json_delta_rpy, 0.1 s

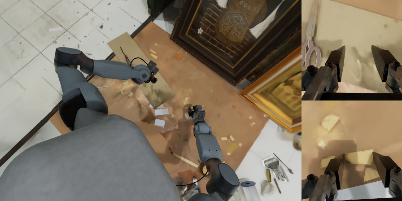R 533 78 10, 39 52 -76, 79 -61 -1, 43. L 382 394 133, 35 12 -93, 31 -95 0, 38. Camera 108 11 1199, 15 23 -96, 84 -55 0

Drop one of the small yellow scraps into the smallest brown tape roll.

{"right": {"position": {"x": -0.7, "y": -0.6, "z": 5.4}, "grip": 0.33}}
